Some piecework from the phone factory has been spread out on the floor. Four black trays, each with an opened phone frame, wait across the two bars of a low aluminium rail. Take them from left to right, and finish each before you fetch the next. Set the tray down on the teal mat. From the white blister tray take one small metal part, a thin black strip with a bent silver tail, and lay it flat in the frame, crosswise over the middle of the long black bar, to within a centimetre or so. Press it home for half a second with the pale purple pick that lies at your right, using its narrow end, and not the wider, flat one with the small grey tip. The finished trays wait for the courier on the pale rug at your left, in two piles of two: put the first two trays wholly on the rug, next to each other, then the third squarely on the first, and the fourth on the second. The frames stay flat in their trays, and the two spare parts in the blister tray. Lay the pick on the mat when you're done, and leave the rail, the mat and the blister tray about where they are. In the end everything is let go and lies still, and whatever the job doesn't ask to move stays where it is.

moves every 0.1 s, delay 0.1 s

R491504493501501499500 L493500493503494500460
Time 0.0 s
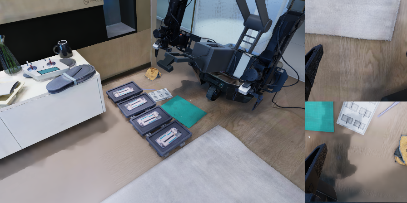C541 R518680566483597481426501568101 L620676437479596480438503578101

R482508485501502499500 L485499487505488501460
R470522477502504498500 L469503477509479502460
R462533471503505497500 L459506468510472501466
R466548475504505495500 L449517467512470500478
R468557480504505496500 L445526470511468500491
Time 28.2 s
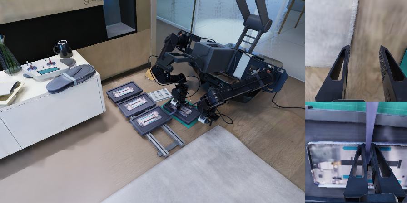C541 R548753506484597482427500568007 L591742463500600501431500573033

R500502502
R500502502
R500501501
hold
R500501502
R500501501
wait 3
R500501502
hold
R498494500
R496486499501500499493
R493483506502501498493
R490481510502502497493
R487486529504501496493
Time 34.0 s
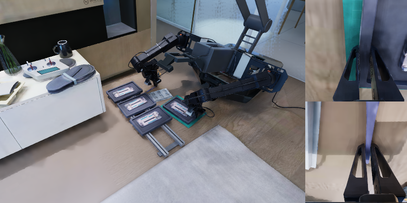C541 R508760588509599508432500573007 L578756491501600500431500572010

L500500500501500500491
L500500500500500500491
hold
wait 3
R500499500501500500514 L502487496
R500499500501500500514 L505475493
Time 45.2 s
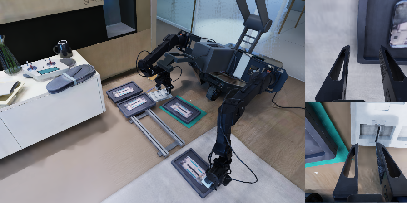C541 R533752557513599504458502591022 L580742364501600501442500582033

R498499504
R499499503
R499499502
R499499502
R500500502
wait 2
R499510501
R499521501
R498522500
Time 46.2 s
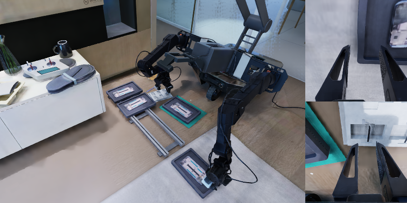C541 R532753559514599506459500591022 L580742364501600501442500582033

R499517500
R499509499
R500505499
R500502499
hold
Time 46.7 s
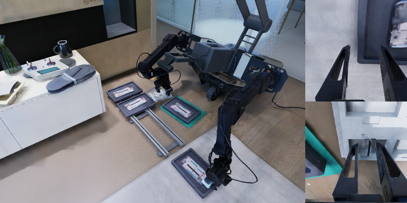C541 R532759559514599506460500591022 L580742364501600501442500582033

R500501500500500500478
R500501499500500501478
R500501500500500501490
R500501499499500500490
R500501500500500500490
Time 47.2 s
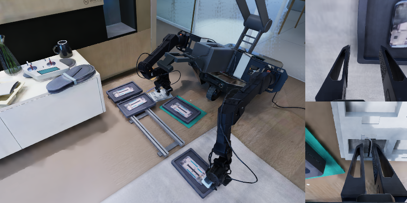C541 R532759559513599506459500591011 L580742364501600501442500582033

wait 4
R500490499
R500479499
R503469495500499500490
R506466488499498500490
R515477473499495499490
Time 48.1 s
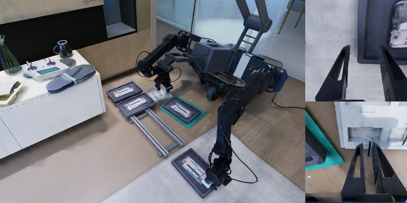C541 R532752559512599507458498591011 L580742364501600501442500582033

R521488462499493499490
R527496447498492499490
R530499440498491499490
R531499435497491499490
R531499436497491499490
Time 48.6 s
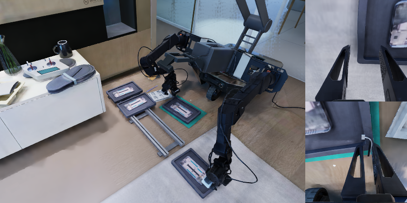C541 R544748539511599510445497584011 L580742364501600501442500582033

R530500440498491499490
R530500445498491499490
R523499458499494499490
R516499469499496499490
R507499485
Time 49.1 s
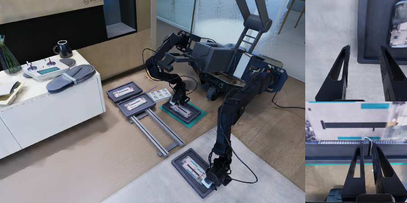C541 R556748514510599510434499575011 L580742364501600501442500582033

R503499494
hold
hold
hold
hold
hold
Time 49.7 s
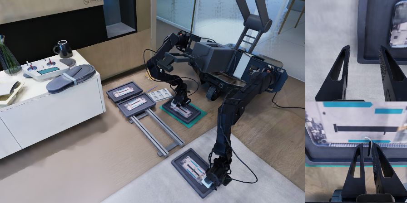C541 R557749512510599510434500575011 L580742364501600501442500582033

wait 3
R499508500
R498516499
R498518499
R497517502
R498510501
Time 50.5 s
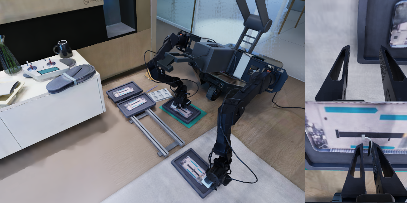C541 R558752511511599509433501574011 L580742364501600501442500582033

R498505501
R498502500
R498502500
R498502500
R498502500
R498502500
hold
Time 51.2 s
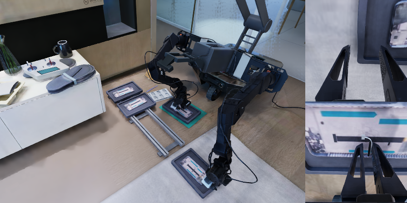C541 R557754511511599509433500575011 L580742364501600501442500582033

hold
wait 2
R500500500500499500514
R500499500500499500511
R500489501500500500507
R499480502
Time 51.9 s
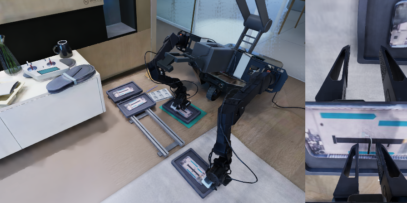C541 R557754511511599510433500574021 L580742364501600501442500582033

R491482512
R486487520
R475493537
R465497550501499501500
R459498559
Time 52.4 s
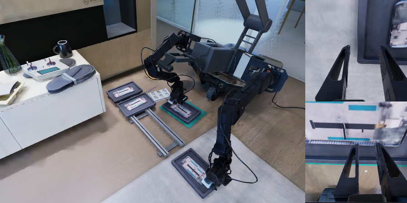C541 R550749521512599508433502574021 L580742364501600501442500582033

R459498561
R459497561502499501500
R459497561
R459497561
R458497562
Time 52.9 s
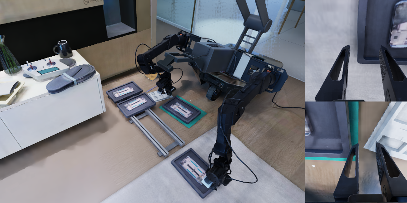C541 R531749548512599508432503573021 L580742364501600501442500582033

R458497561503499501500
R458497561503499501500
R460500558503500502500
R463503557503501502500
R473507543
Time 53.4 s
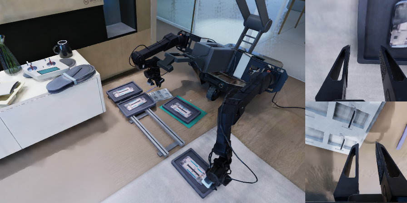C541 R512749575512599508431503572021 L580742364501600501442500582033

R479509531
R491506515
R498502506
hold
hold
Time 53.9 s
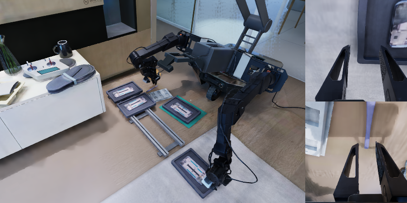C541 R505751585510599509432500573021 L580742364501600501442500582033

hold
R503506504504499495500
R505513507508499491500
R503519505509500490500
R502522503509499491500
R501519499505499494500
R500515497
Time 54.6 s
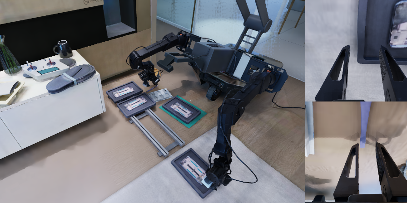C541 R507758590524594523432499573021 L580742364501600501442500582033

R501508498
R502503499
R502502498
R502502498
R502502498500500500479
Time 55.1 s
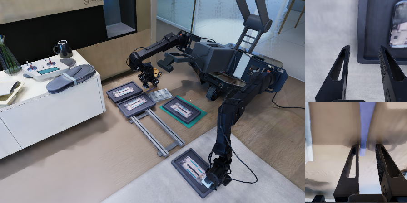C541 R507760590525594524432500573021 L580742364501600501442500582033

R502502498500500500479
R503502497499500499492
R503502497499500499493
R503502497499500499493
R503502497499500499493
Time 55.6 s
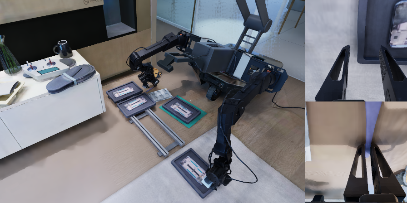C541 R507760590525594525431499573007 L580742364501600501442500582033

R503502497
R502502497
R502502497
R503502497
R503502497
R503502497
R503502497
R503502497
R503490497
R503479497
R505469491499500501493
R506467484498500503493
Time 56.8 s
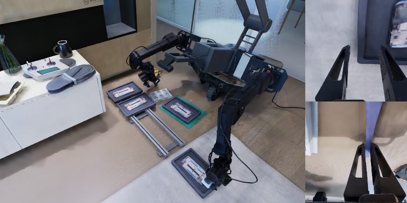C541 R509756589526594523431501573007 L580742364501600501442500582033

R516475469497500504493
R526486455496500505493
R534492443493499504493
R536493439492499504493
R536493437492500505493
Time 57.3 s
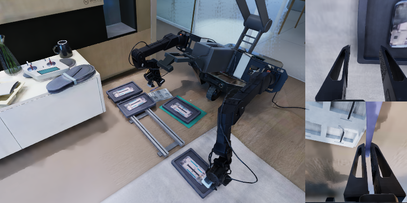C541 R517748571517597519432497573007 L580742364501600501442500582033

R536494437492500505493
R537494437491499504493
R537495437491500505493
R536496436491500507493
R536496436490500507493
